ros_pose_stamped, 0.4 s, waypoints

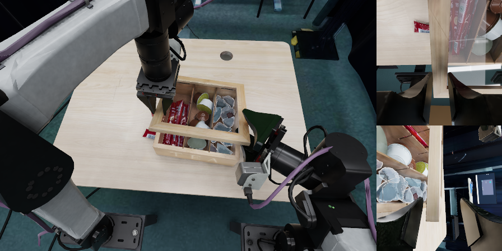R 257 -108 145, 55 82 -17, 37 -6 93, 60. L 281 93 163, -2 4 -100, -8 -100 -4, 24. Camera 60 -3 560, 41 6 -91, 7 -100 -3
right_pose: {position: {x: 0.2565, y: -0.1082, z: 0.1454}, orientation: {x: 0.345, y: 0.682, z: 0.640, w: 0.080}}
right_gripper: {position: 0.0596}
left_pose: {position: {x: 0.2805, y: 0.0930, z: 0.1633}, orientation: {x: -0.999, y: 0.042, z: 0.010, w: 0.020}}
left_gripper: {position: 0.0236}

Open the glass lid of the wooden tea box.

right_pose: {position: {x: 0.2572, y: -0.1084, z: 0.1415}, orientation: {x: 0.353, y: 0.674, z: 0.643, w: 0.090}}
right_gripper: {position: 0.0595}
left_pose: {position: {x: 0.2771, y: 0.0924, z: 0.1645}, orientation: {x: -0.999, y: 0.047, z: 0.015, w: 0.018}}
left_gripper: {position: 0.0000}
